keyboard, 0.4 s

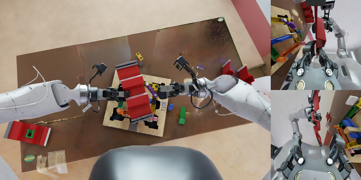R 89 746 215, -100 4 -5, 3 99 15, 101. L -34 750 204, 98 20 8, 21 -96 -19, 3. Camera 1005, 0 96 28, 100 0 0

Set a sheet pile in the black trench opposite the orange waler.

R> a7 f1 s1 k2 q2 j3 L> a4 s8 k2 q1 l5 x3
